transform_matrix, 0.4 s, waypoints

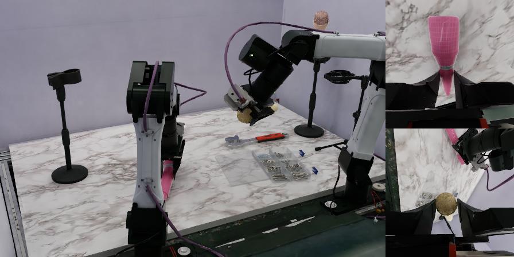R 179 -45 232, 42 38 -83, 78 33 54, 50. L 309 130 32, 23 -14 -96, -54 -84 0, 33. Camera -772 567 671, 83 -40 -39, -43 -90 0
right matrix: -0.474 0.776 0.417 0.179 0.867 0.327 0.377 -0.045 0.156 0.540 -0.827 0.232; gripper: 0.050
left matrix: 0.808 -0.542 0.232 0.309 -0.523 -0.840 -0.144 0.130 0.273 -0.004 -0.962 0.032; gripper: 0.033

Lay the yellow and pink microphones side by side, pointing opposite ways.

right matrix: -0.517 0.767 0.380 0.179 0.846 0.391 0.362 -0.031 0.129 0.508 -0.851 0.221; gripper: 0.008
left matrix: 0.805 -0.557 0.206 0.302 -0.540 -0.831 -0.137 0.128 0.247 -0.001 -0.969 0.021; gripper: 0.000
